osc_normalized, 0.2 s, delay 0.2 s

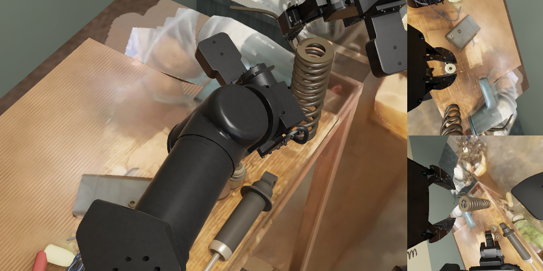R 346 -148 238, 40 -31 -86, 61 79 0, 87. L 404 20 66, 39 -18 -90, -39 -92 1, 33. Camera 83 561 885, 35 -53 -78, -84 -55 0

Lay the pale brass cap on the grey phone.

[0.000, 0.000, 0.000, 0.000, 0.000, 0.000, -0.67, 0.102, 0.132, -0.010, -0.004, 0.001, -0.094, 0.57]
